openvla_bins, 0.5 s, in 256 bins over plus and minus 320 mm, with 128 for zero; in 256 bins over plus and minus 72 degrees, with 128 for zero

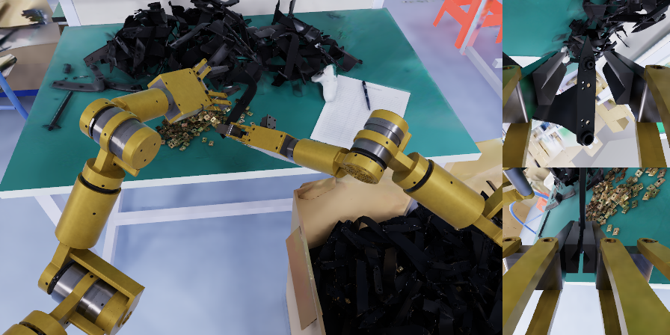R -59 -84 887, -62 -23 75, 69 29 66, 3. L -53 -199 892, 46 -34 82, -50 -86 -7, 39. Camera 739, -1 -65 -76

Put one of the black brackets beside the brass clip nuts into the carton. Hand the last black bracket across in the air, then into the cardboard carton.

128 128 128 128 128 128 0 126 129 122 128 128 128 112
